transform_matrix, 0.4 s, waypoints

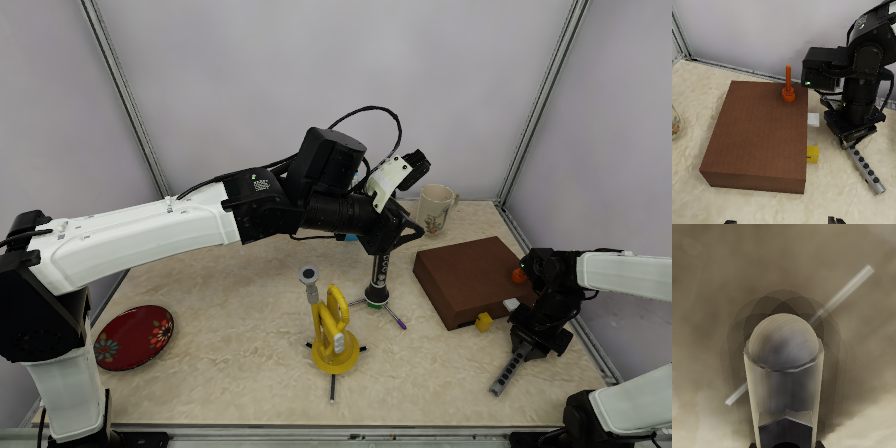R 179 -385 17, -8 9 -99, -74 -67 0, 21. L 223 -109 332, 32 -85 -42, -94 -35 0, 35. Camera -170 7 659, 77 0 -64, 0 -100 0
right matrix: 0.666 -0.741 -0.082 0.179 -0.736 -0.671 0.086 -0.385 -0.119 0.003 -0.993 0.017; gripper: 0.021
left matrix: 0.146 -0.936 0.320 0.223 -0.398 -0.352 -0.847 -0.109 0.905 -0.003 -0.424 0.332; gripper: 0.035

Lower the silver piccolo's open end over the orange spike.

right matrix: 0.675 -0.735 -0.067 0.179 -0.731 -0.678 0.072 -0.386 -0.098 0.000 -0.995 0.062; gripper: 0.011
left matrix: 0.148 -0.935 0.321 0.223 -0.398 -0.353 -0.846 -0.110 0.905 -0.003 -0.425 0.332; gripper: 0.036
